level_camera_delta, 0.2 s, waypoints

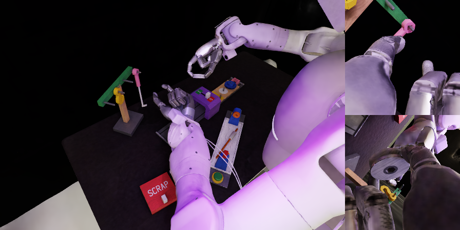R 109 490 647, -17 66 -73, 83 -31 -47, 45, tips -60 -67 199, -56 -121 199, -28 -77 100, -9 -79 93, 10 -87 83. L -49 486 554, -72 -42 54, 62 -5 78, 38, tips -52 72 198, -50 119 198, -23 75 103, -3 77 97, 16 85 87. Camera 703, 0 75 66, 100 1 0

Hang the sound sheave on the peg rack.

R500500500500500500455i500500500l500500500 L527506501502510513503t500500500l500500500
